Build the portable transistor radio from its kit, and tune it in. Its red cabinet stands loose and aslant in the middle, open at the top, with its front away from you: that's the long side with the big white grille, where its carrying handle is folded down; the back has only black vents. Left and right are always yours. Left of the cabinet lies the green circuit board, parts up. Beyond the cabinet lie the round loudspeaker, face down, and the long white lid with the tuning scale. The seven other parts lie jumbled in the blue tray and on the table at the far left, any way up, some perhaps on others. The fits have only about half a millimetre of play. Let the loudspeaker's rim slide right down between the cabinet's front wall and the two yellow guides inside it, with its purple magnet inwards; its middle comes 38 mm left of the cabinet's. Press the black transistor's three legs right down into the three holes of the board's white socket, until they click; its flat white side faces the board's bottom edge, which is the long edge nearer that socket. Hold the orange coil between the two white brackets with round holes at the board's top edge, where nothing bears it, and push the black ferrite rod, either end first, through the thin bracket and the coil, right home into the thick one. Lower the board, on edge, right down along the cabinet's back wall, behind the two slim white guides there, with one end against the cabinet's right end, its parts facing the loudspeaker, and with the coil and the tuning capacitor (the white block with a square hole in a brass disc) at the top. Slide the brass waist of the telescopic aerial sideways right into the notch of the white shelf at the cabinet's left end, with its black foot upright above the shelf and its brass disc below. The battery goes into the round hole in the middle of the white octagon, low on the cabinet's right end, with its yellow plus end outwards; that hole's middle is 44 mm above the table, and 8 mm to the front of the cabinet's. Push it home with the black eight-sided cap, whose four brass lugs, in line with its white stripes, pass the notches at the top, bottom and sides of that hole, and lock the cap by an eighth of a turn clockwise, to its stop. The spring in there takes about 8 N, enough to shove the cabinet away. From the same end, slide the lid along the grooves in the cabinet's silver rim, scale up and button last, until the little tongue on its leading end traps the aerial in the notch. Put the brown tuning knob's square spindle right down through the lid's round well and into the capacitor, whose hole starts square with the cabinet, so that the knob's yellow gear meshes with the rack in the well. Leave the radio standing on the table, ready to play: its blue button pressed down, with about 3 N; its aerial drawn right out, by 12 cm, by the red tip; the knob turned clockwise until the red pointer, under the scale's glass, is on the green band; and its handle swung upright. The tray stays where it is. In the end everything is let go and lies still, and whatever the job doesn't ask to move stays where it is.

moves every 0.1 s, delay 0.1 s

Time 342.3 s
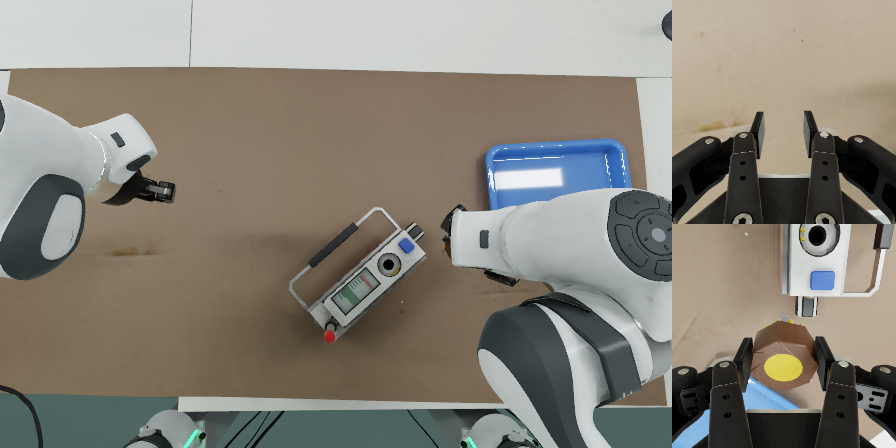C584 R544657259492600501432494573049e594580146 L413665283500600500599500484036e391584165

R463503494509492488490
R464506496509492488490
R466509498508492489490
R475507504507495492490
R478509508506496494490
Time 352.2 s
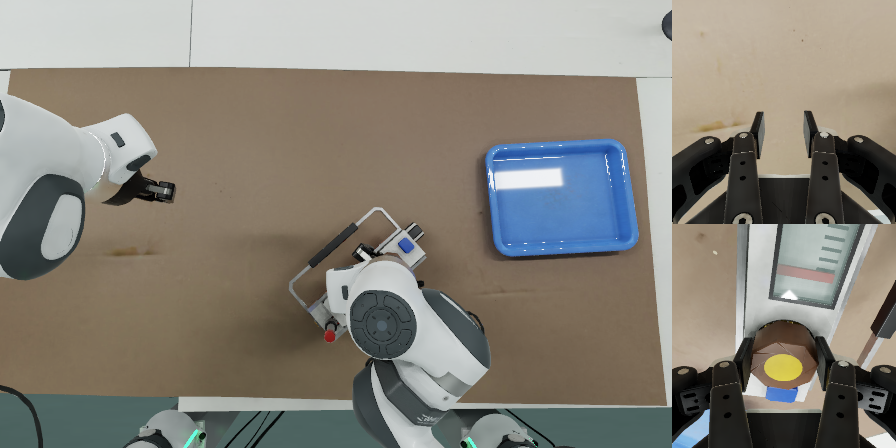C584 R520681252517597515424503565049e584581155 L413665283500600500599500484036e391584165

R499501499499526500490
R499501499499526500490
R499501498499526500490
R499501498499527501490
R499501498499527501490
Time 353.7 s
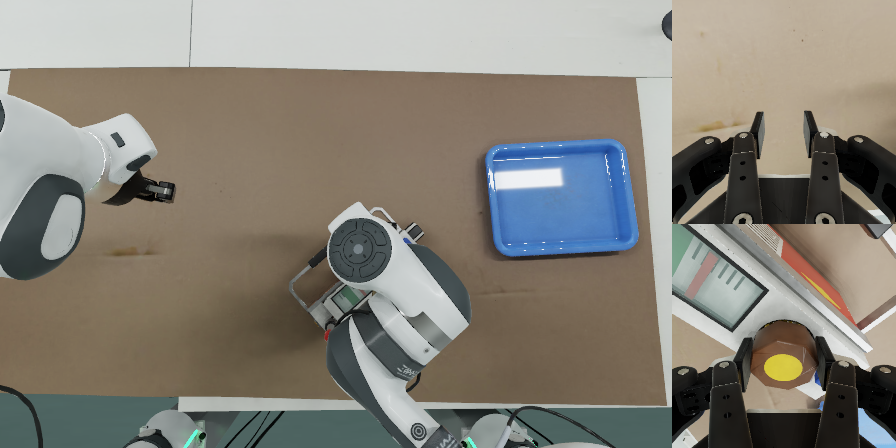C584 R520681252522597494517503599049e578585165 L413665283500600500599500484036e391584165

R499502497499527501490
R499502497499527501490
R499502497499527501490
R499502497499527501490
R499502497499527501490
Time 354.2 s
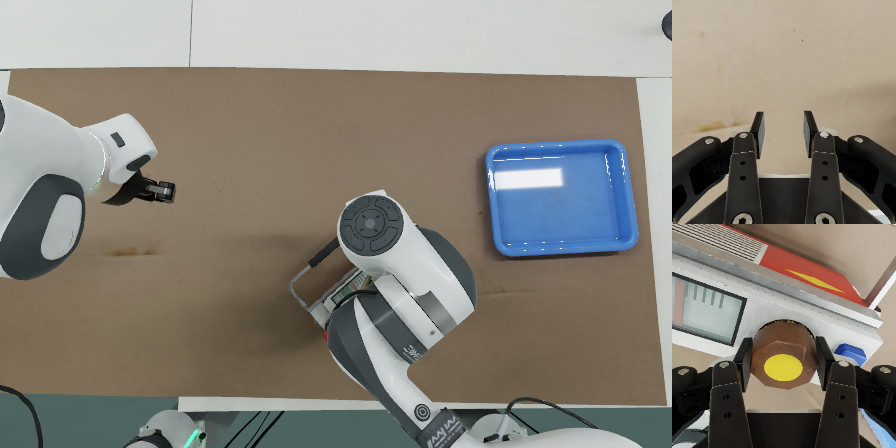C584 R520681252518597487549503587049e577586168 L413665283500600500599500484036e391584165

R499502496499527501490
R499502496499528501490
R498502496499528501490
R498502496499527501490
R498502496499527501490
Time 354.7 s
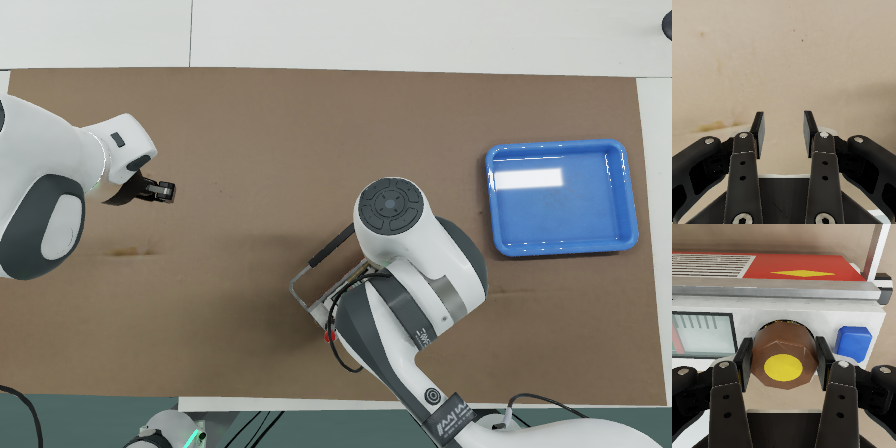C584 R520681252512598482576503565049e578586169 L413665283500600500599500484036e391584165

R498501496499527501490
R498501496499527501490
R498501496499527501490
R498501496499527501490
R498501496500527501490
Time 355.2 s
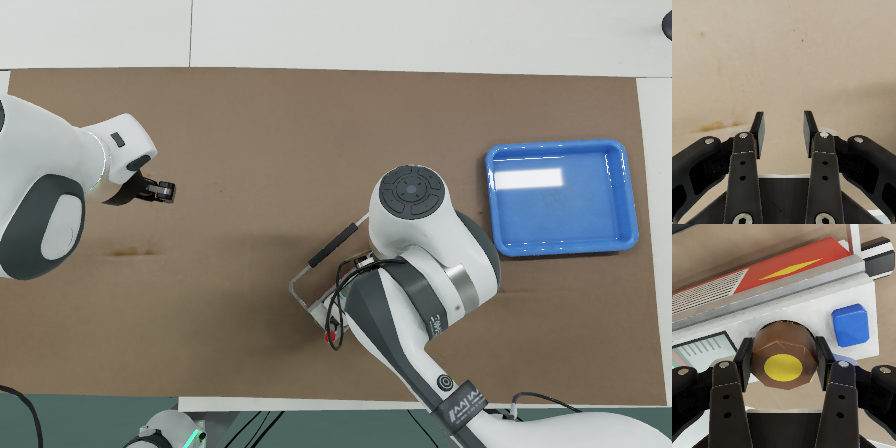C584 R520681252505597478595503532049e578586169 L413665283500600500599500484036e391584165

R498501495500519502490
R498501495501511502490
R498502495501505502490
R498502495501503502490
R498502495501502502490
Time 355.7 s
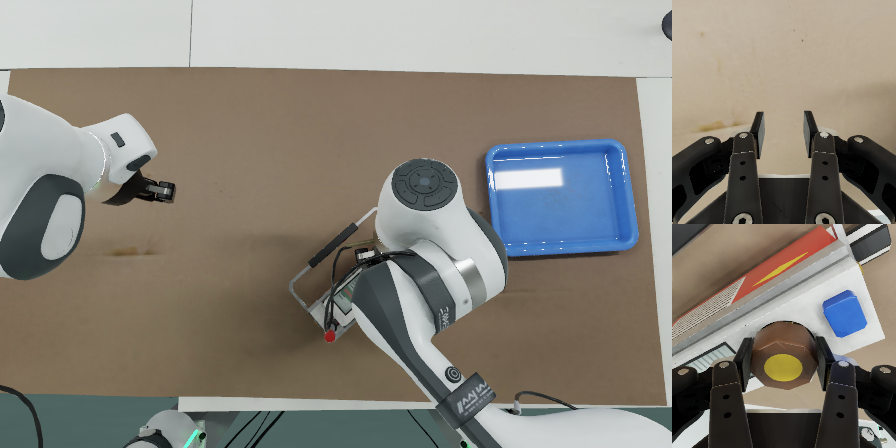C584 R520681252502597476599502517049e579586169 L413665283500600500599500484036e391584165

R498502495501502502490
R498502495501502502490
R498502495501501502490
R498502495501501502490
R498502495501501503490
R498502495501501503490
R498502495501501502490
R498502495502501502490
R498502495502501502490
R499501497501501501490
R499500500500500501490
R499500500500500501514
R499500500500500501514
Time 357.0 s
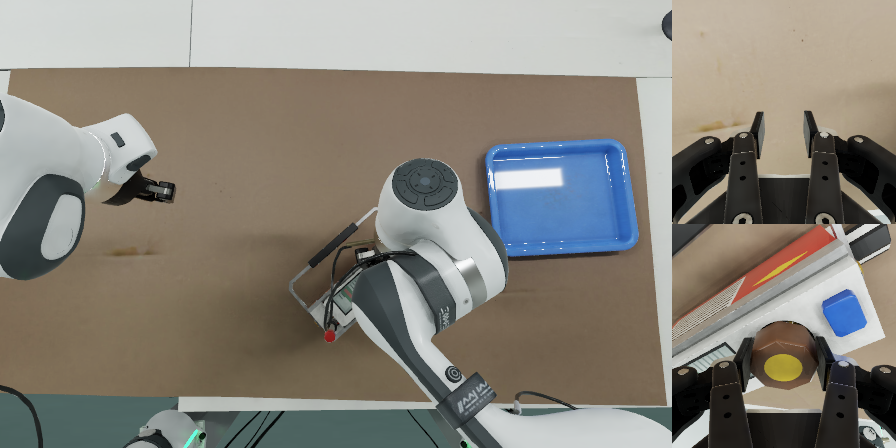C584 R520681252502597476599502516049e579586169 L413665283500600500599500484036e391584165

R499500500500500501514
R499500500500500501509
R499497500
R499496500
R499496500
R499496500
R499496500
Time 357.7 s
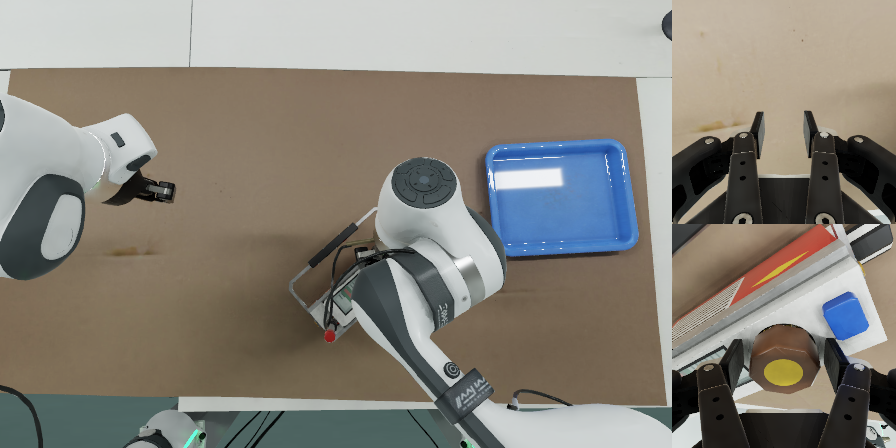C584 R520682252502597475599502516063e579586170 L413665283500600500599500484036e391584165

R500496499
R501497498
R501497498
R501497498
R501485501
R501474503
R501462503
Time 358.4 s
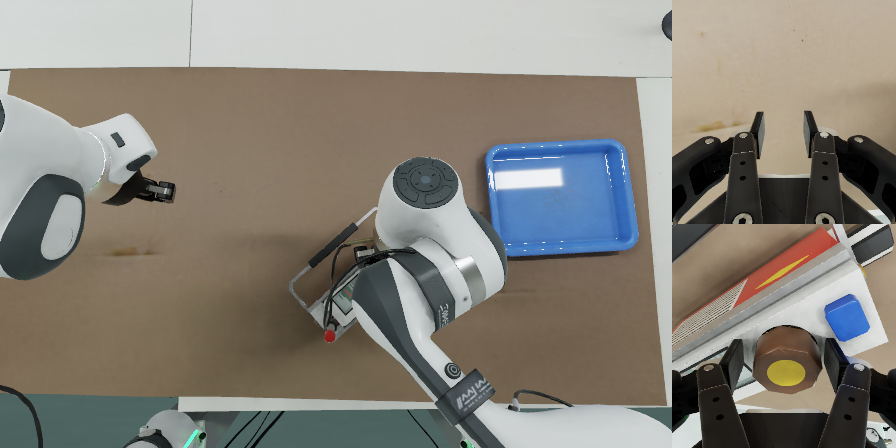C584 R519681253501597476599503516063e579586170 L413665283500600500599500484036e391584165

R502455501
R510469504497499498460
R516485507495498497460
R519501509493498496460
R519509511493498496460
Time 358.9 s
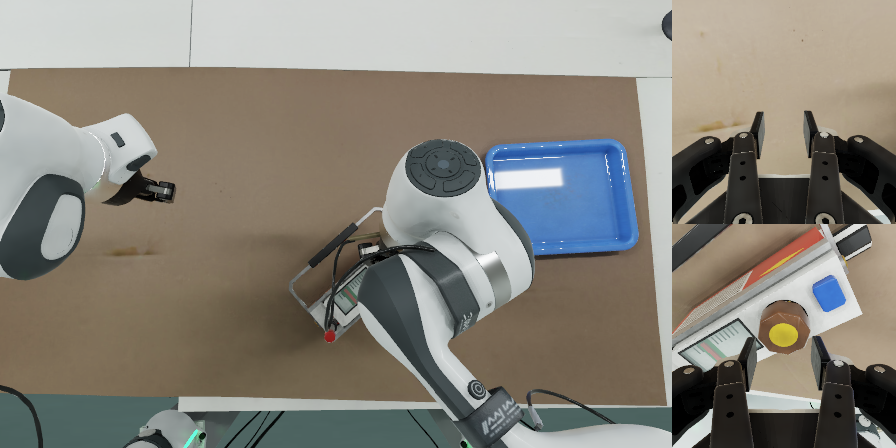C584 R521669254501597476599503516036e580586169 L413665283500600500599500484036e391584165

R515511512493498496472
R511511512494498496479
R509509511495497497495
R508508510495497497500
R509506510495498496500
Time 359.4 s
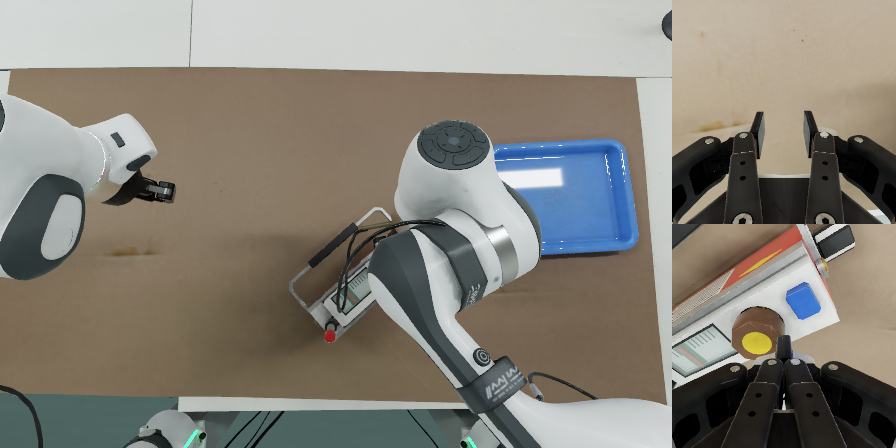C584 R526672256503596471598503518000e579587172 L413665283500600500599500484036e391584165

R510506509495498496500
R508505509496498497500
R506504508497498497500
R504503506498499497500
R503503505498499497500
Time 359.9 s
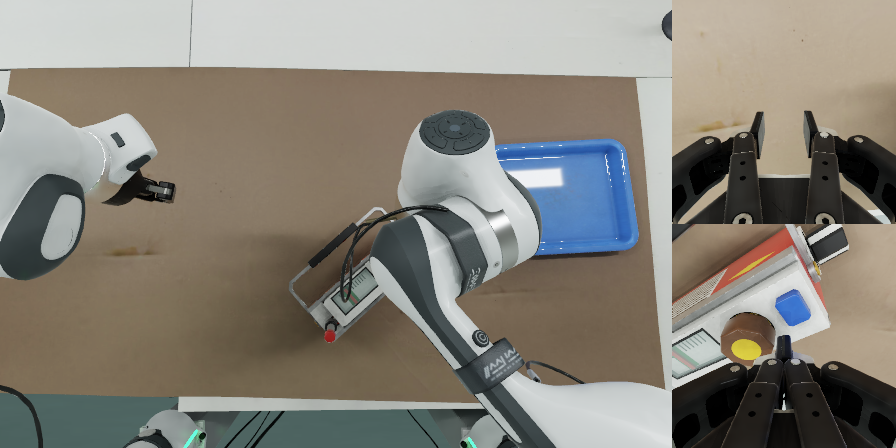C584 R527673257503595468598503518000e578588175 L413665283500600500599500484036e391584165

R503502504498499497500
R504503504498499497500
R503503505499499497500
R503503505
R503502504
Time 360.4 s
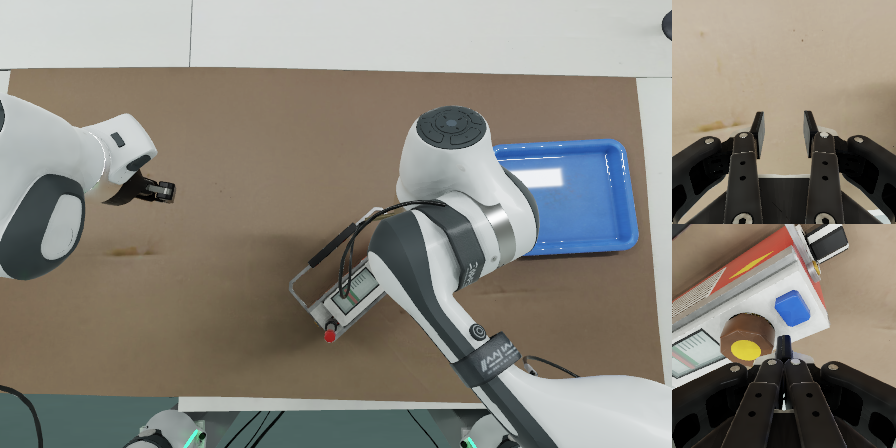C584 R527673258504594467598502519000e578589176 L413665283500600500599500484036e391584165

R503501502
R502499500
R501498499
R501498498
R500499498
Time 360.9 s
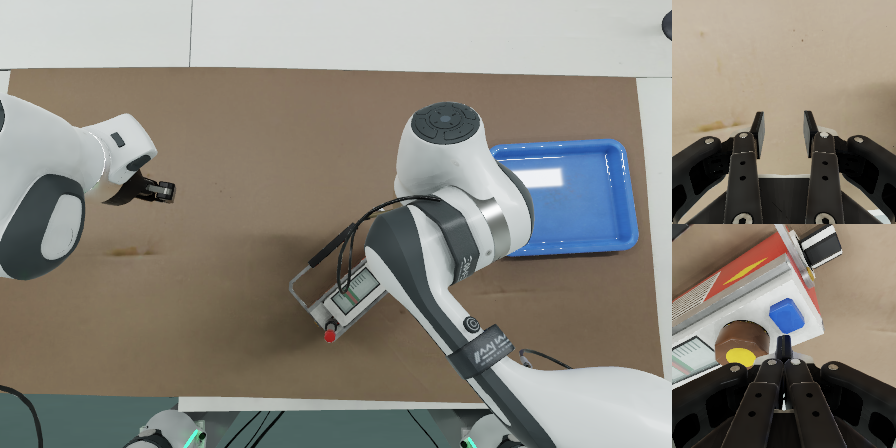C584 R528674259506594467598500519000e577590177 L413665283500600500599500484036e391584165

R500499498
R500499498
R500499498
R500499498
R500499498
R500499498
R501499498
R501499498
R501499498
R501500498
R501500498
R501501498
R501501498
R501501499
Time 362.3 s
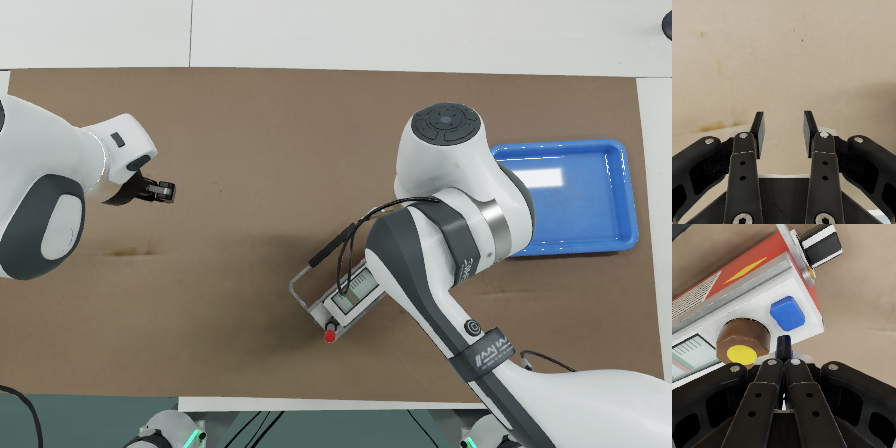C584 R528673259506594467598500520000e577590177 L413665283500600500599500484036e391584165

hold
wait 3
R500506501
R500512501
R500516501
R499517502
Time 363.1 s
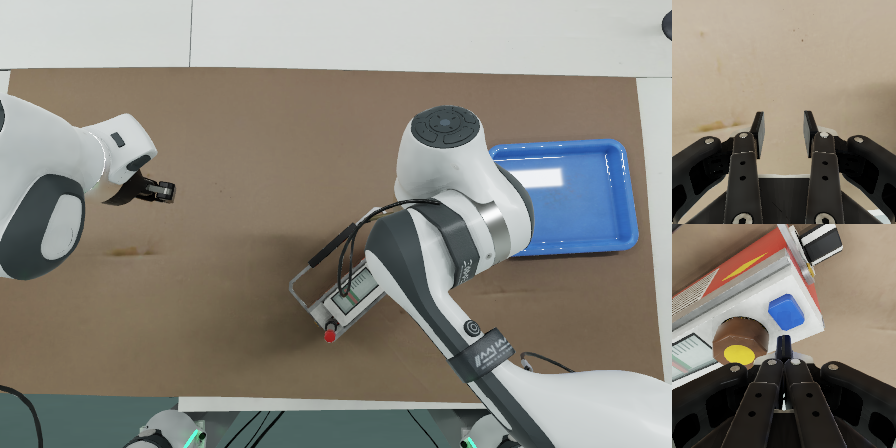C584 R529675258507594466598500520000e577590177 L413665283500600500599500484036e391584165

R499513503
R498512503
R498511504
R498510504
R498511505
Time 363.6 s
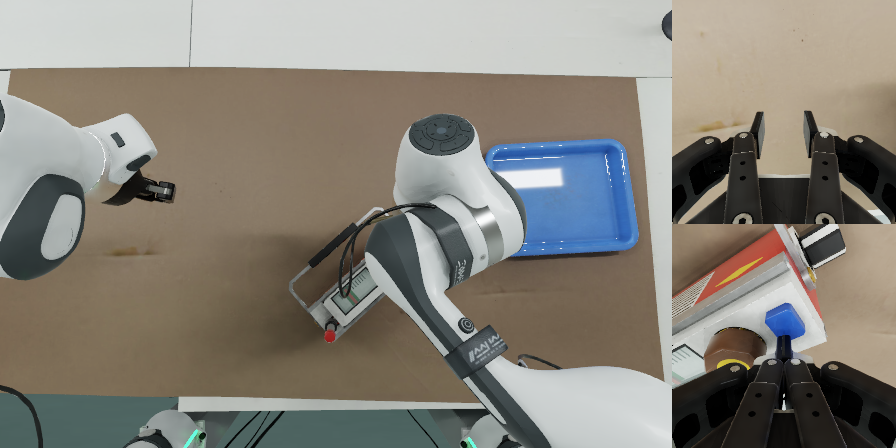C584 R529679257507594466598500519000e577590177 L413665283500600500599500484036e391584165

R498513505
R498514505
R498513505
R498511505
R498509505
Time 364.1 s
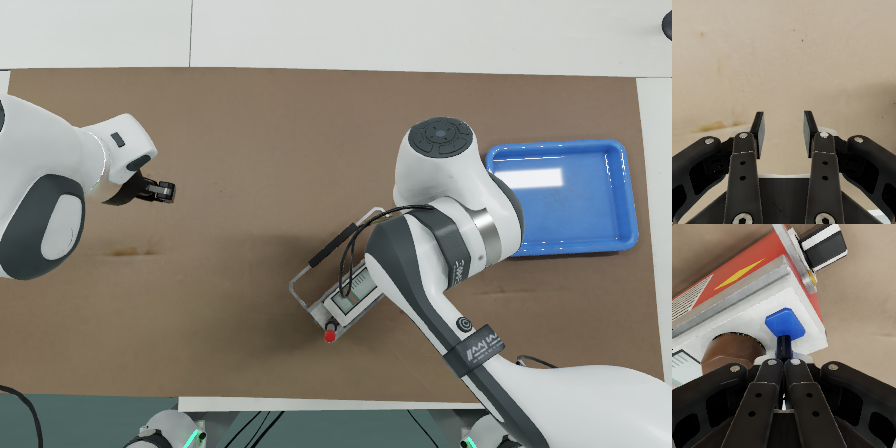C584 R529680257507594467598500519000e577590177 L413665283500600500599500484036e391584165

R498509505
R498508505
R498507505
R498507505
R498507505
R498507504
R498507504
R498507504
R498507504
R498507504
R498507504
R498496504 L514505497497504495500
R498485504 L528510494495507491500
R498477504 L536513493494509489500
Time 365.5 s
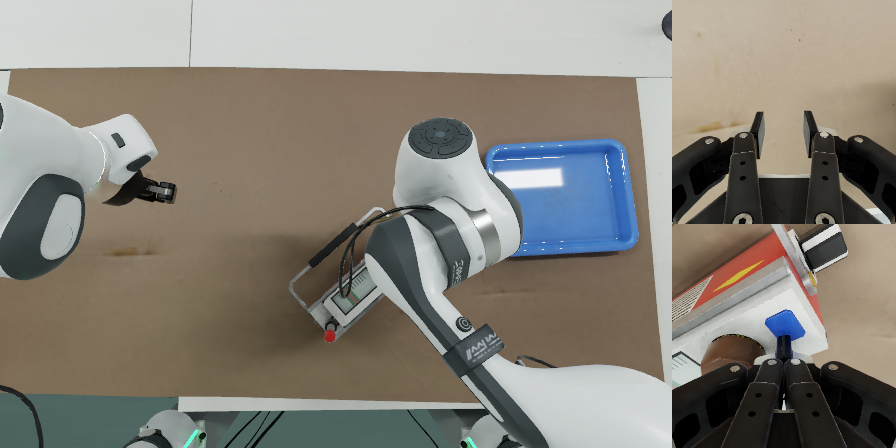C584 R529681257506594467598500519000e577590177 L415665282502600499598497482036e392584166

R498466504 L542517493492510488500
R498457502 L545521493491511487500
R500455499 L543521495491510487500
R515462494500500500500 L543520498492510487500
R530472489502501500500 L543518499492510487500
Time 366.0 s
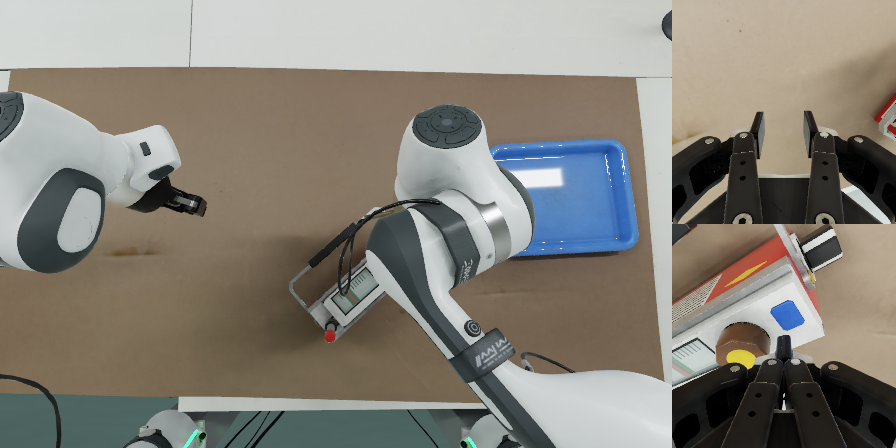C584 R528673259506595468598501519000e578589176 L429670277518598489593479471036e393585168

R542480484504502500500 L544517499492510487500
R550484479504501501500 L545517499491510487500
R552487476506501502500 L546518499491511487500
R552488475506501502500 L545518499491511487500
R552489474507501502500 L546518500491511486506
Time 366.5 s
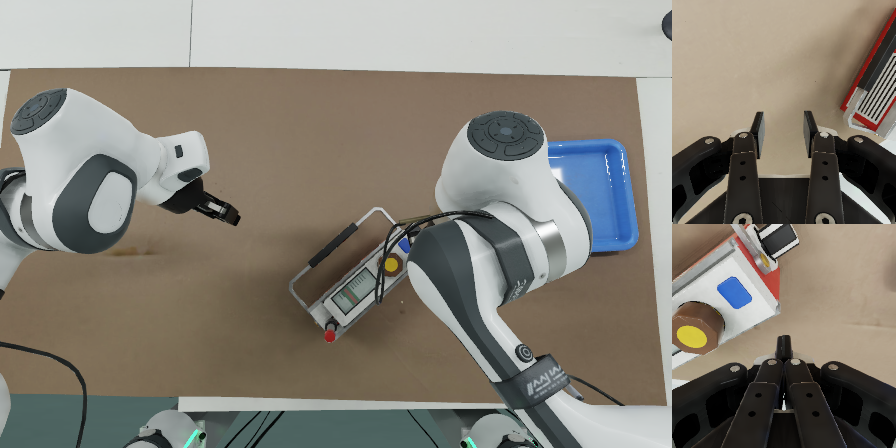C584 R542669258505596473599499517000e584585168 L444675274532592477584461462036e394588175

R551489475507501502500 L546518499491510486506
R550490476507501502500 L545518500492510486505
R549490476507501502500 L545518499492510486500
R549490477507501503500 L545518499491511486500
R548490477507501503500 L545517499491511486500
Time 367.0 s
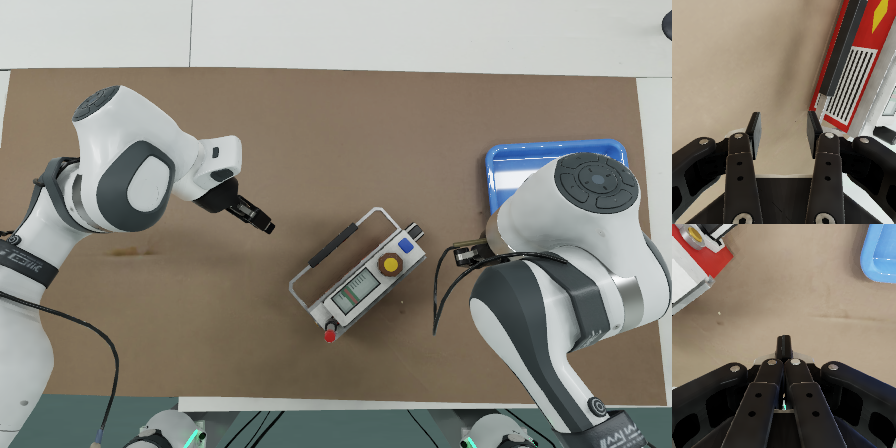C584 R560669252505598480599498515000e592580153 L460681270543583464570444456042e397593184

R549490478507501503500 L545517499491511486500
R549489478507501503500 L546518500491510485500
R548489478507502503500 L545517500491510485500
R547490478507502503500 L545517500491510485500
R547490478508501503500 L545517500491511485500
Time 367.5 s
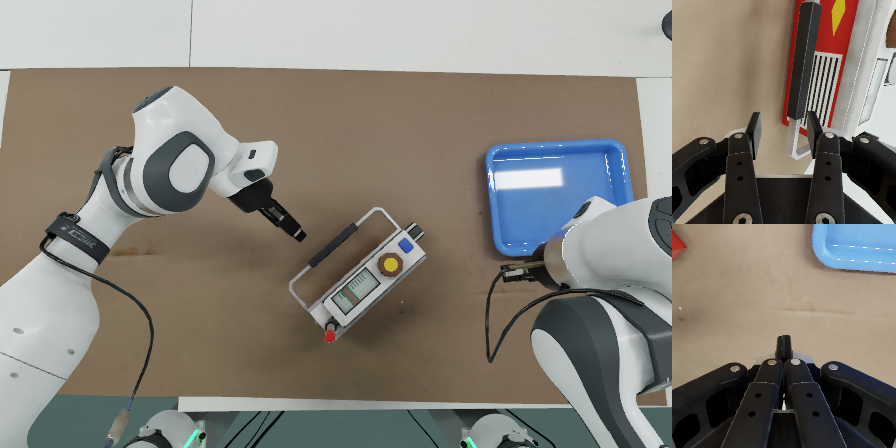C584 R578668247503599488599498512000e598579140 L476686267551570450553429454042e400601195

R544490479507501503500 L542516500491510486500
R532490482506501503500 L533513503493507489500
R527490484505501503500 L521509506495504493500
R523491487505500502500 L511504507497502496500
R522492488504500502500 L505500506498501497500
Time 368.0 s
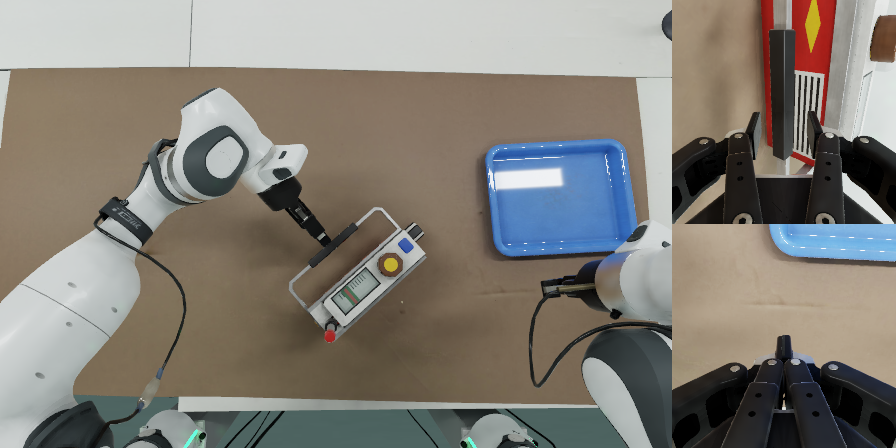C584 R592667242502600494599498510000e601581128 L488691265553560440539420455042e403610204

R520492489504500502500 L503499505
R517491490503500503500 L503500504
R514491491503500503500 L503501504
R512491491503500502500 L502502504
R512491491503500502500 L502502503
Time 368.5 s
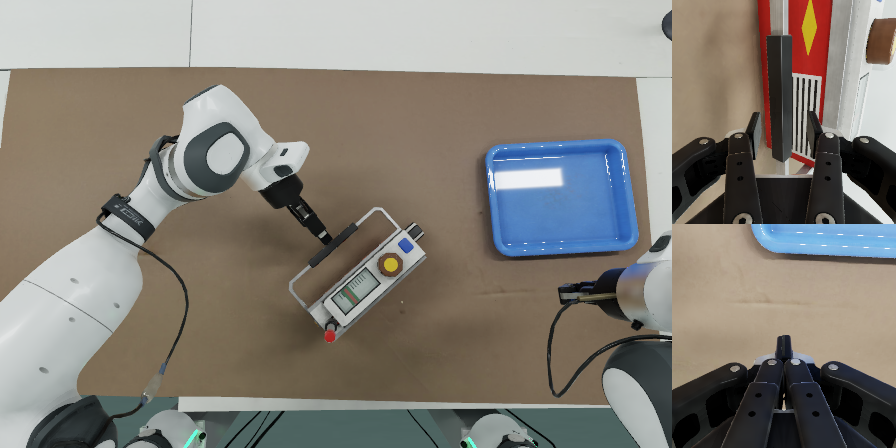C584 R598667241502600497600499510000e602581124 L488690265553559439538419455042e403612205

R512491491503500502500 L501502502
R511491491502500502500
R509491492502500502500
R506491493 L499498500
R504491494 L499498500
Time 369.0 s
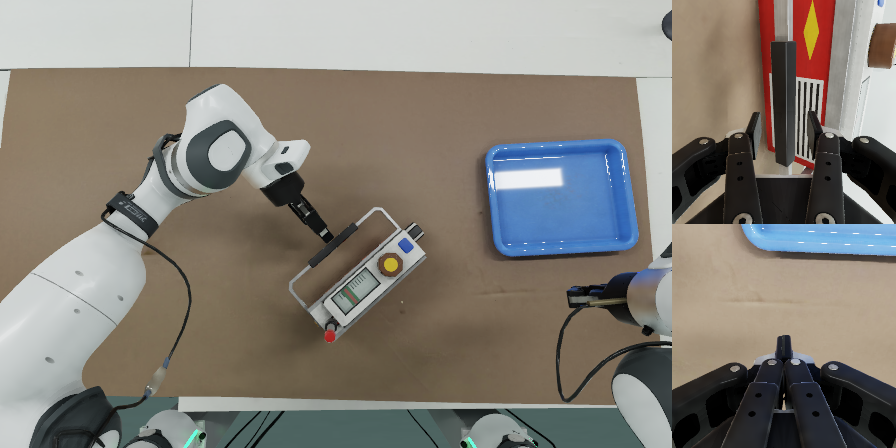C584 R601667240502600499600498509000e603582122 L489691266554557438537418456042e403614206

R503491495 L499498499
R503491495
R502492495
R501494495
R499497495
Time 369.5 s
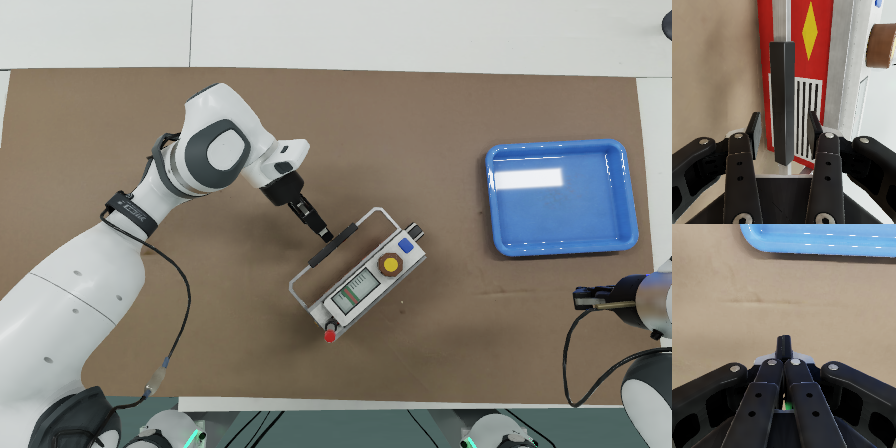C584 R602666239501600501600499509000e603583120 L489691267554557438537418456042e403614206

R498499496
R498501498
R498501499
R498501501
R498500501
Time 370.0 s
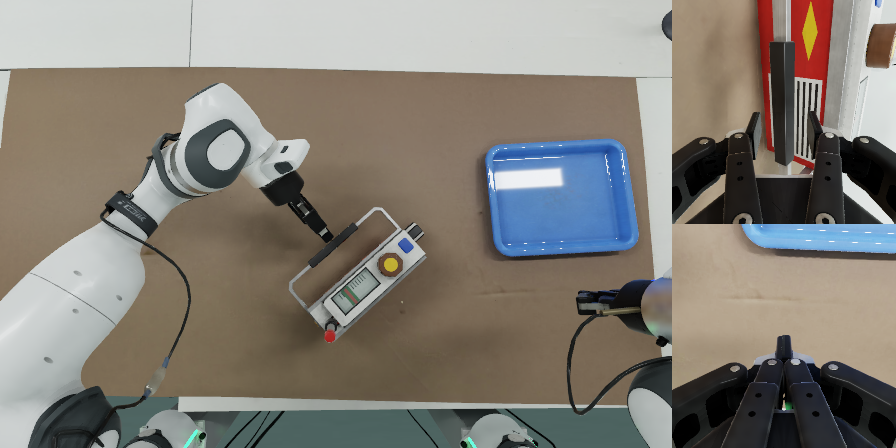C584 R602665238500600501600500509000e604583118 L489691267554557438537418456042e403614206

R498500502
R499500502
R500500502
R500500502
R500500502
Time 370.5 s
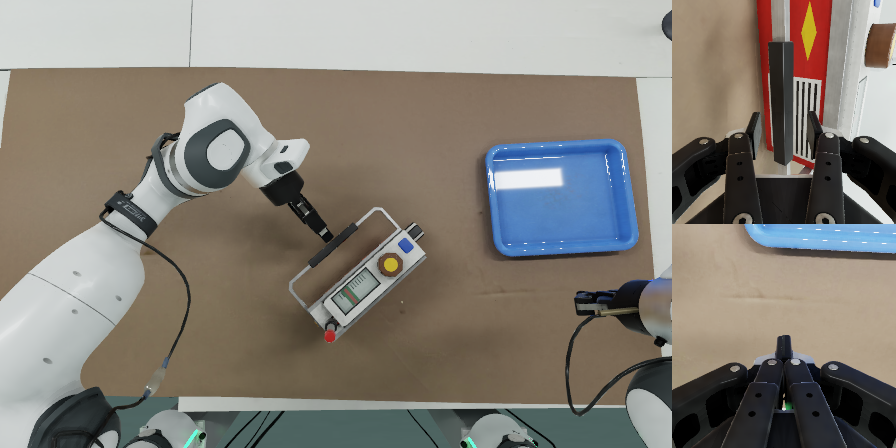C584 R602665238500600500600500510000e604583118 L489691267554557438537418456042e403613206

R500500502
R500500502
R500500502
R500500502
R500500502
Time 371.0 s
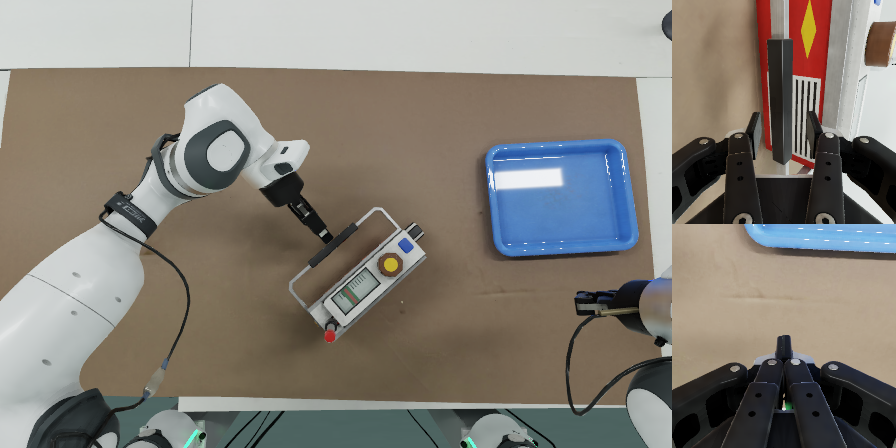C584 R602665238500600500600500510000e604583118 L489691266554557438537418456042e403613206

R500500502
R500500502 L504505497
R500500502 L508509493
L511512490
L514512489
L514511489
L512507492
L510505494
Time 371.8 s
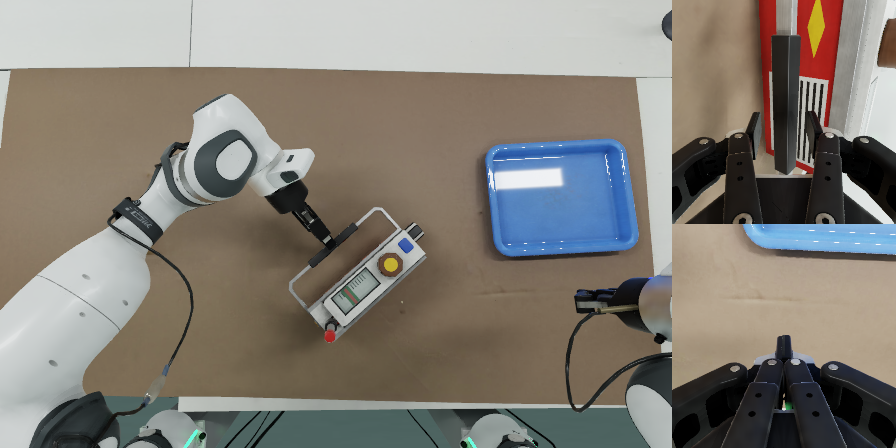C584 R602665238500600500600500510000e604583119 L491695263553557438538418457042e403612205

L510504495
L510504495
L511505495
L512505495
L510504496
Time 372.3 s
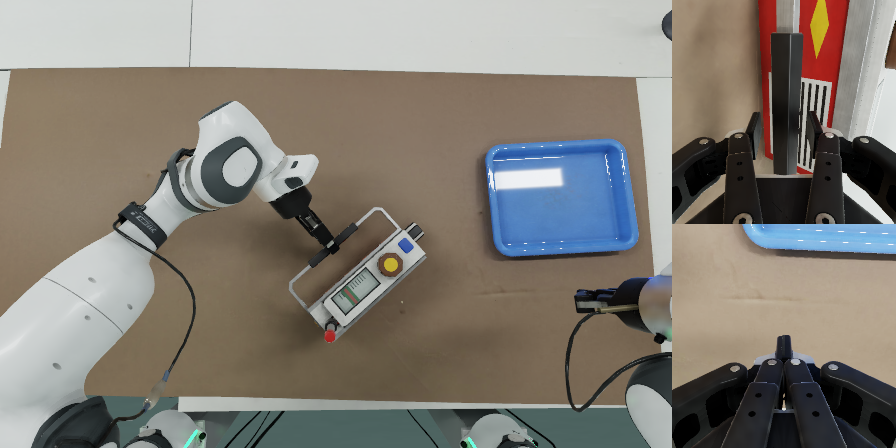C584 R602665238500600500600500509000e604583119 L492697260553558438539418458042e404612205

L509502498
L507501499
L507500500
L507500501
L507500501
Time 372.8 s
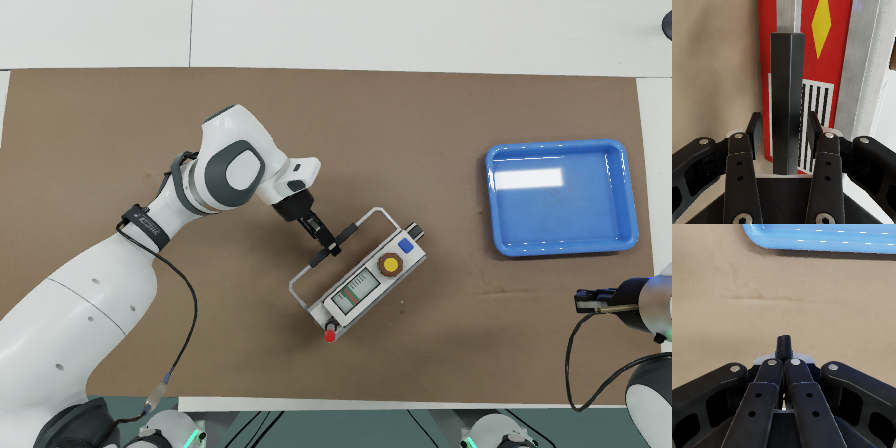C584 R602665238500600500600500509000e604583119 L493697260553558438539418458042e404612204

L506500500
L504500500
hold
hold
hold
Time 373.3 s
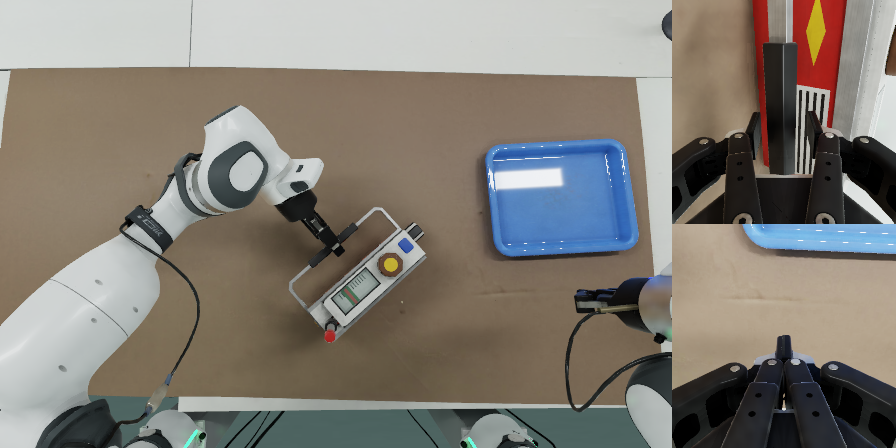C584 R602665238500600500600500509000e604583119 L495697260554558439537418456042e405612204

hold
L499500500500499500484
L499500500500499500484
L498500500500500500486
hold
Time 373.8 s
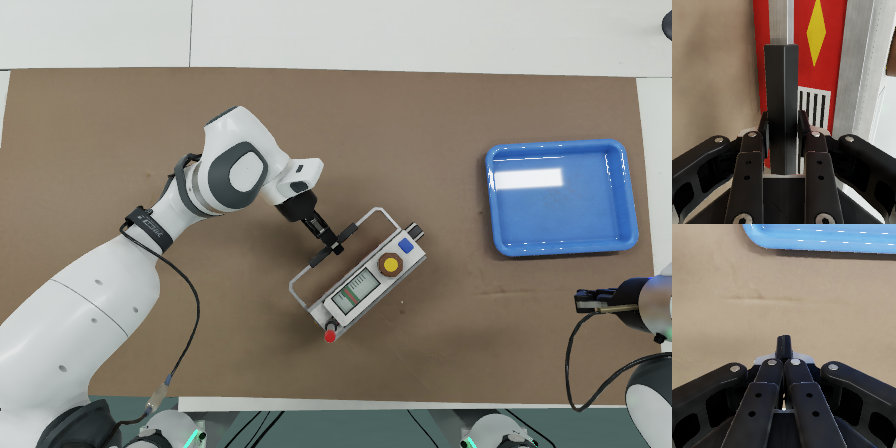C584 R602665238500600500600500509000e604583119 L495697260554558439537418456026e405611204

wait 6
L500489499503500504500
L501478498507500507500
L503468495511500511500
L505463492514500514500
L510462488515499516500
L513465484515498517500
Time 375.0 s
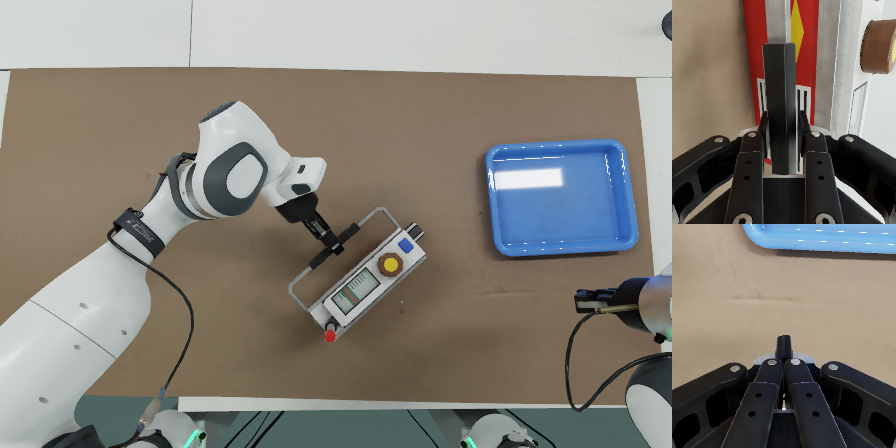C584 R602665238500600500600500509000e604583119 L495689259551566444541425449026e405606199

L516470480514498516500
L517475478514498516500
L519481476514498516500
L521485475514498516500
L516492481510498512500
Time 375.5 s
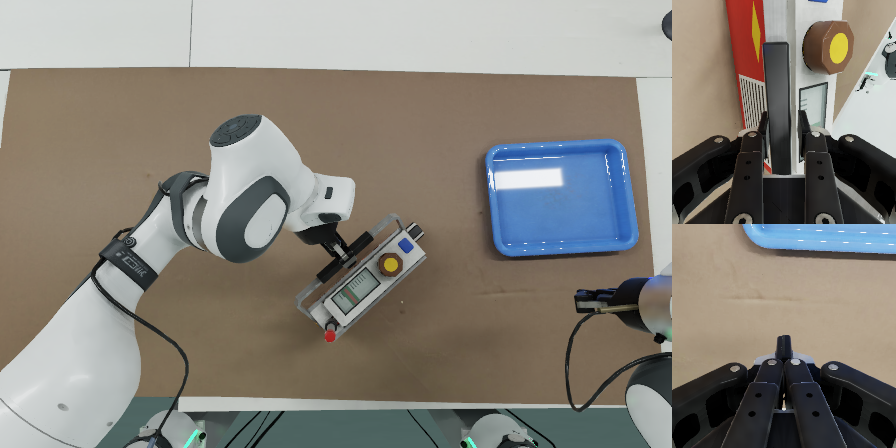C584 R602665238500600500600500509000e604583119 L500677253539582457552442437026e407596186

L516495482509498511500
L515498485509498510500
L515500486509498510500
L513500489507498508500
L513500489506498507500
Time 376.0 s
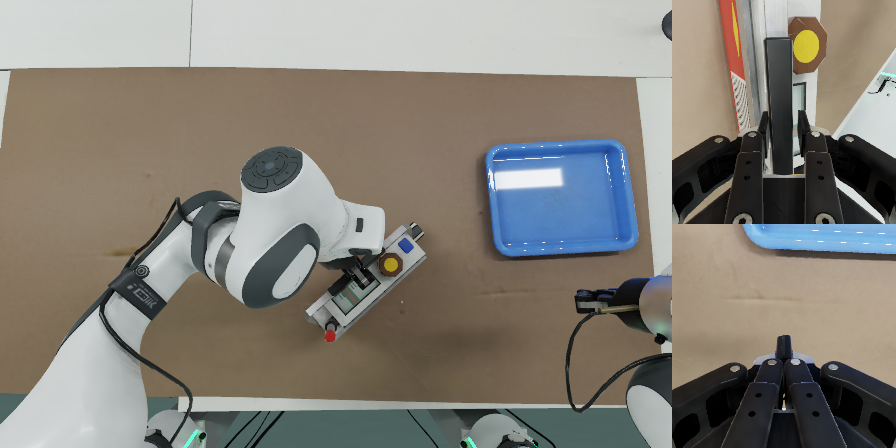C584 R602665238500600500600500509000e604583119 L505673247530589466557455431026e409592179

L512501490506497507500
L512502491506497507500
L512502491506497506500
L513501491506498506500
L512501492506498506500
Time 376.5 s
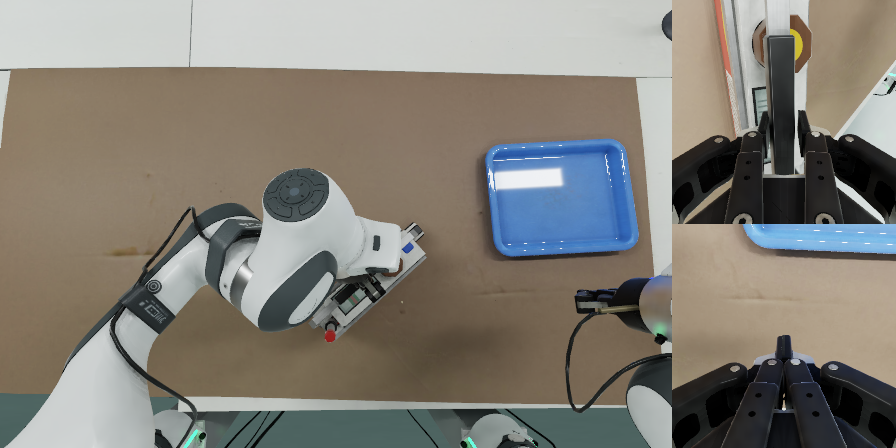C584 R602665238500600500600500509000e604583119 L507673243526592470559461429026e410592176

L512501492506498506500
L510501495505498505500
L509501497504497503500
L507501499503497503500
L506501500503497502500
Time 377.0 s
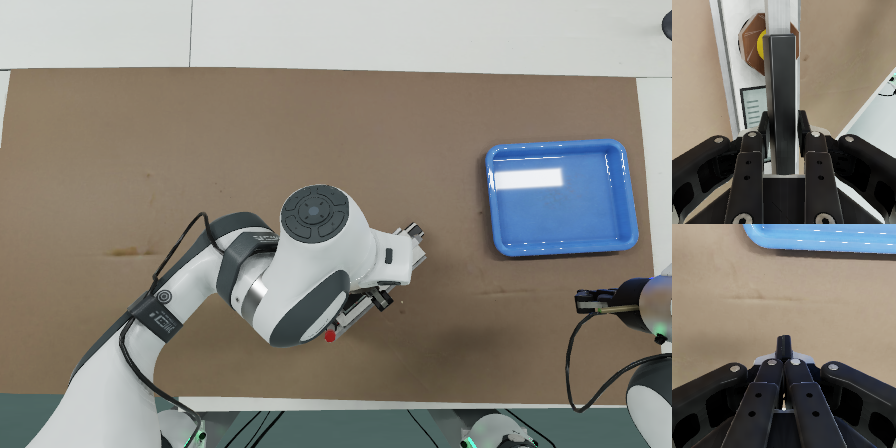C584 R602665238500600500600500509000e604583119 L509673241523594473560465428026e410591175

L506501500503497502500
L506501500503498502500
L506500500503498502500
L505500500
L505499500
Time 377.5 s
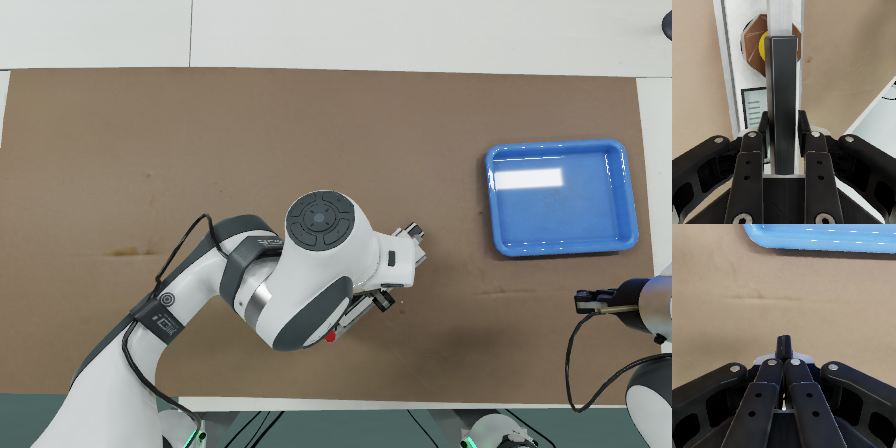C584 R602665238500600500600500509000e604583119 L509673241521595475562467429026e410591175

L505499499
L505499499
L504499499
L504499499
L503499500
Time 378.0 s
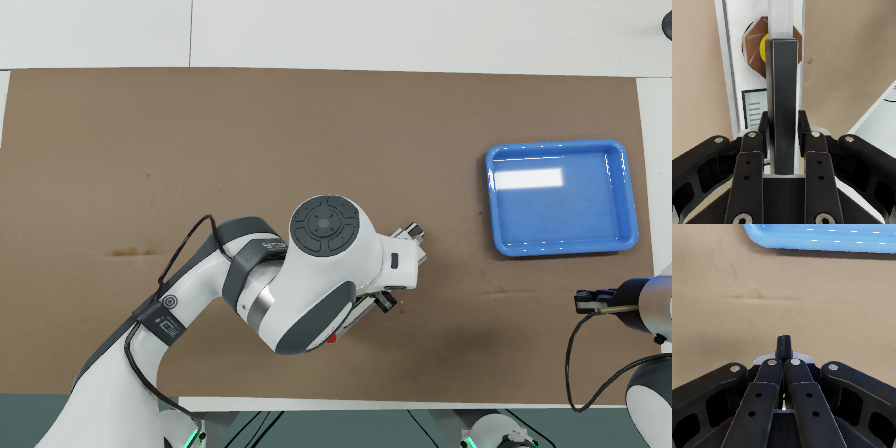C584 R602665238500600500600500509000e604583119 L510673241521595476562469429026e411591174

hold
hold
hold
L499499503499500499516
L498499504498500498516
L498499504498500498514
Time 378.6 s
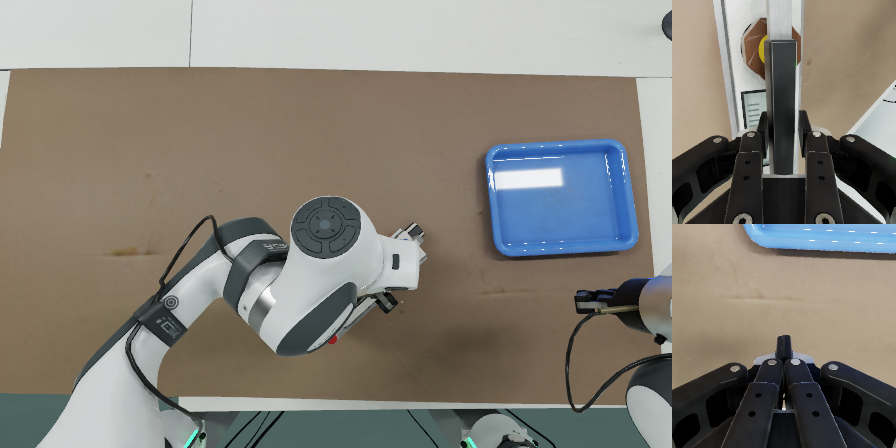C584 R602665238500600500600500509000e604583119 L511673241521595477562468428034e411591174

L496500504
L492490507
L489480510
L486470512
L482464513497501500500
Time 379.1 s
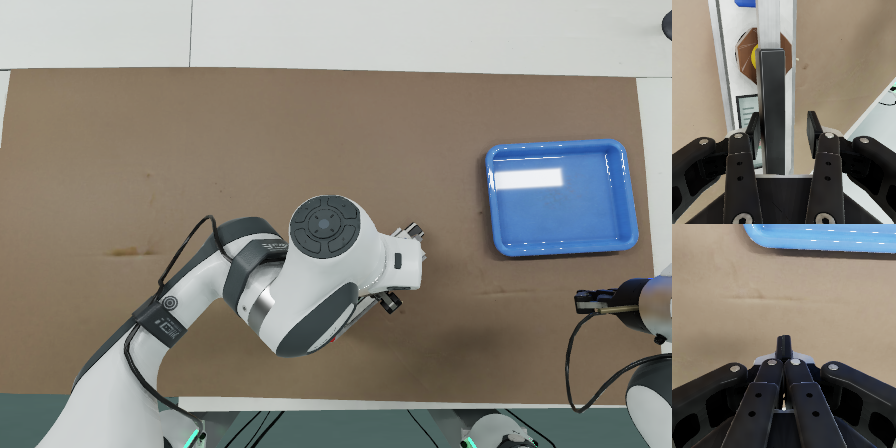C584 R602665238500600500600500509000e604583119 L512671242523595477562468428042e410591174

L479452507499502499500
L477442501501503497500
L475435493504504495500
L472432487507506493500
L468447482511509490500
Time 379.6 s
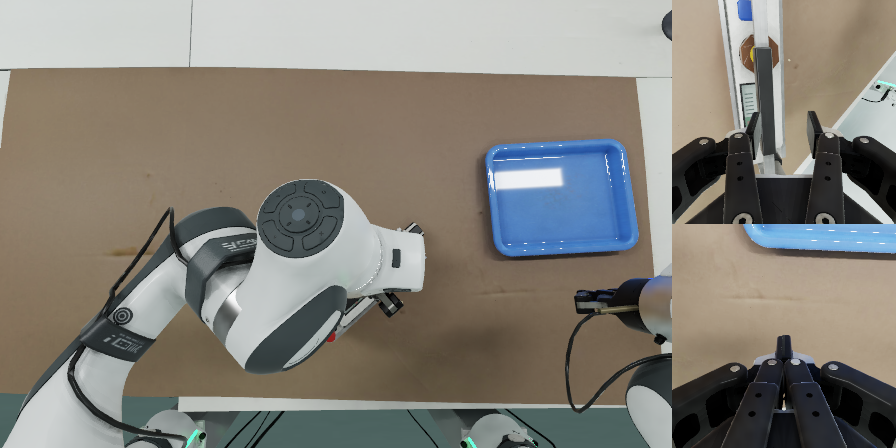C584 R602665238500600500600500509000e604583119 L510652243527594480560468427042e407589170

L464465479514511488500
L461487478516512487500
L459502477517512486500
L457508477518511486500
L457510477519511486500
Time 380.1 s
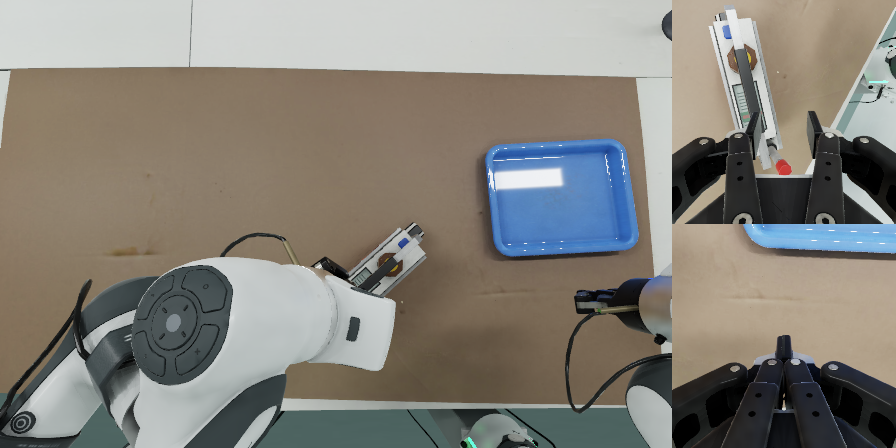C584 R602665238500600500600500509000e604583119 L505638236541591493545473415042e397582151

L457509476519511486500
L459508475519511486500
L462511474519511486500
L464514473519511486500
L471513479514509490500
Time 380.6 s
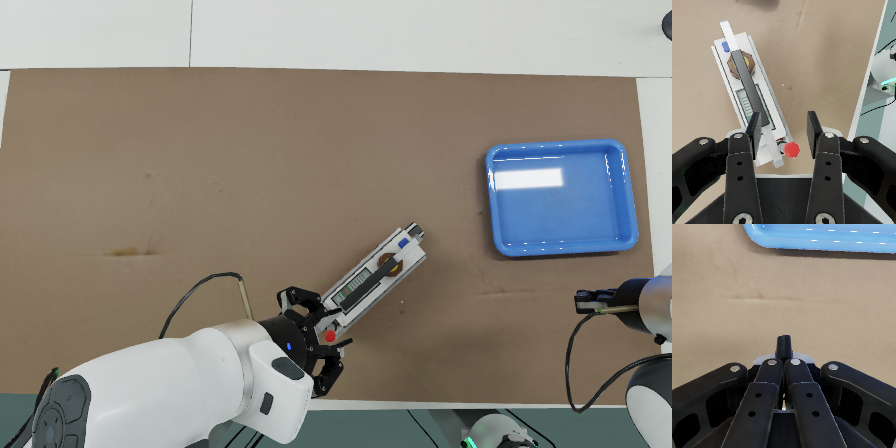C584 R602665238500600500600500509000e604583119 L496639229558581507531487406042e386582130

L476516483511507493500
L481516488508506495500
L486516491507506495500
L488516493506506496500
L489513493505505496500
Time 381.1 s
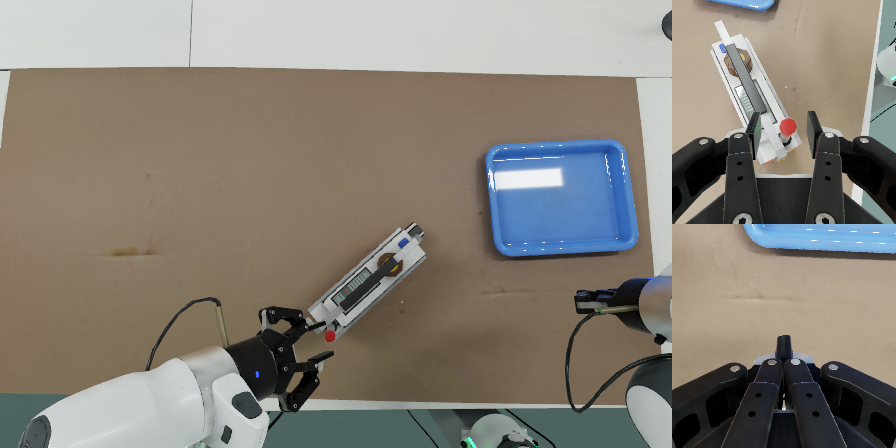C584 R602665238500600500600500509000e604583119 L490645224565575513525496403042e378585121

L490510493504505496500
L491507493504505496500
L491506493504505497500
L491506493504504497500
L492504494504504497500
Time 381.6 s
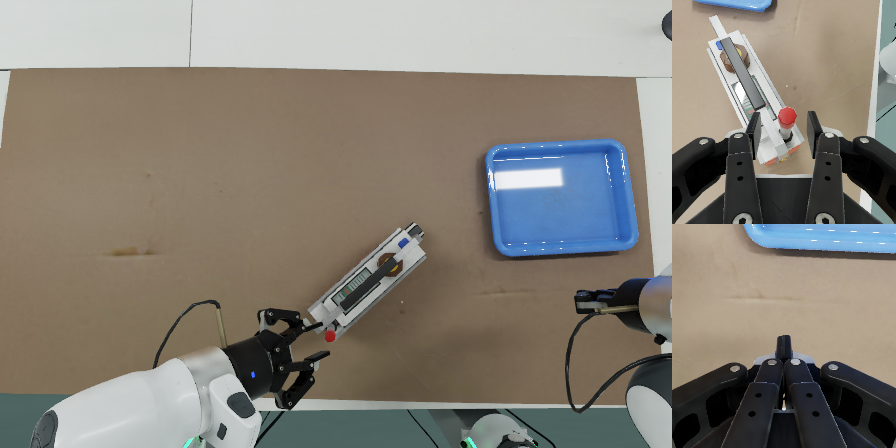C584 R602665238500600500600500509000e604583119 L489650223567573514523498403042e375585120

L492501494503504497500
L493499495503504498500
L494497496502504498500
L494496496502503498500
L495496496502503498500
